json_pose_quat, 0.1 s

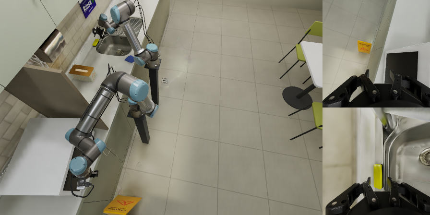R 714 -497 82, 53 1 -85, -85 -1 -53, 58. L 121 926 222, 22 11 -97, 93 27 24, 71. Camera -353 928 1293, 10 -47 -87, -98 -21 0
{"right": {"position": [0.714, -0.497, 0.082], "rotation": [0.197, -0.685, 0.675, -0.193], "gripper": 0.058}, "left": {"position": [0.121, 0.926, 0.222], "rotation": [0.055, 0.592, 0.796, 0.113], "gripper": 0.071}}

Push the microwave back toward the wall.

{"right": {"rotation": [0.196, -0.684, 0.675, -0.193]}, "left": {"position": [0.117, 1.020, 0.179], "rotation": [-0.009, 0.632, 0.765, 0.121], "gripper": 0.070}}
